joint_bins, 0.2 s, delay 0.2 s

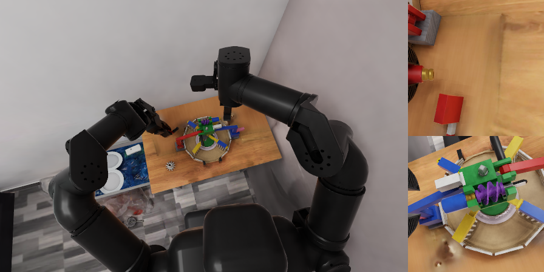R joints 40 -177 -43 -76 -76 54 79, 462 -78 213, -23 -2 -97, 94 -24 -22, 24. L joints -131 25 -157 -87 -93 -15 52, 490 184 50, -11 -39 -91, 96 18 -19, 18. Camera 163 52 908, 31 -4 -95, -15 -99 -1

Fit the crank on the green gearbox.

128 128 128 128 128 128 128 65 125 131 130 126 152 111 116 0
